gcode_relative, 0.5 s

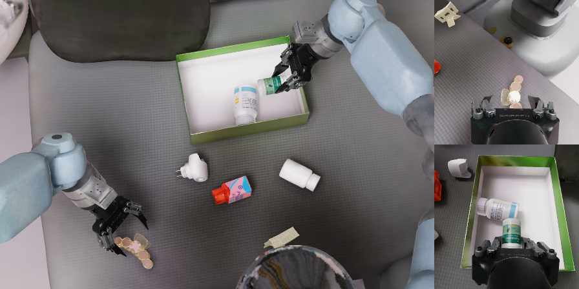R 651 -163 72, 3 44 -90, 100 2 4, 38. L 343 206 48, -35 -33 -88, -68 73 0, 71. Camera -45 97 1477, 37 -7 -92, -17 -99 0

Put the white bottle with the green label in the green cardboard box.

T1 G91 G1 X0.1 Y0.2 Z-15.9 A0.0 B0.0 C0.0 S27.7
T2 G91 G1 X-5.6 Y-4.9 Z-13.4 A-0.1 B0.1 C0.0 S71.6
